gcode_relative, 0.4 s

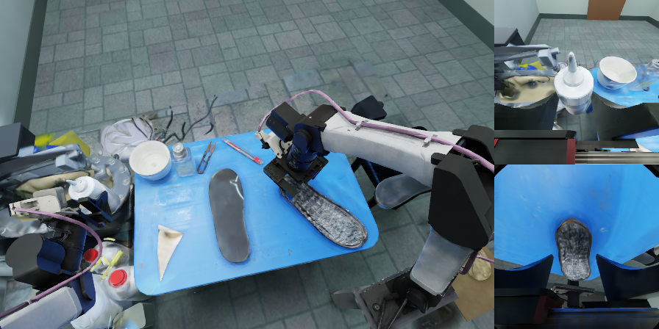R 324 -186 221, 7 4 -100, 39 -92 -1, 87. L 463 322 271, 97 -20 -13, -19 -98 6, 62. Camera 115 47 860, 44 -17 -88, -36 -93 0

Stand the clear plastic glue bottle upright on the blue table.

T2 G91 G1 X-10.9 Y-43.8 Z10.8 A0.8 B1.8 C-2.1 S21.2
